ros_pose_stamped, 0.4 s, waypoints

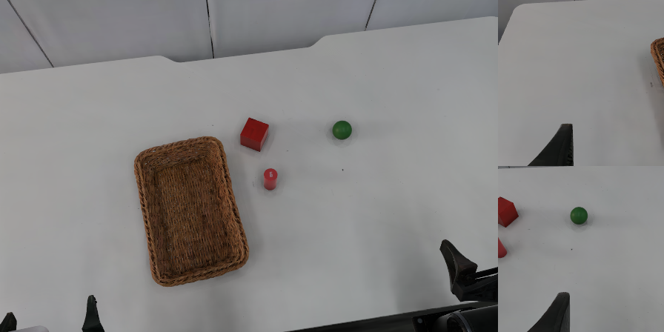R 114 -302 279, 84 5 -54, 2 -100 -6, 99. L 115 316 288, 86 8 -51, 5 -100 -6, 99. Camera 17 61 917, 40 -7 -92, -17 -99 0
right_pose: {position: {x: 0.1141, y: -0.3018, z: 0.2790}, orientation: {x: -0.878, y: 0.007, z: -0.477, w: 0.032}}
right_gripper: {position: 0.0992}
left_pose: {position: {x: 0.1154, y: 0.3158, z: 0.2883}, orientation: {x: -0.869, y: -0.007, z: -0.493, w: 0.040}}
left_gripper: {position: 0.0992}

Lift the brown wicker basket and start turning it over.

right_pose: {position: {x: 0.1371, y: -0.2825, z: 0.3009}, orientation: {x: -0.903, y: -0.010, z: -0.422, w: 0.076}}
right_gripper: {position: 0.0485}
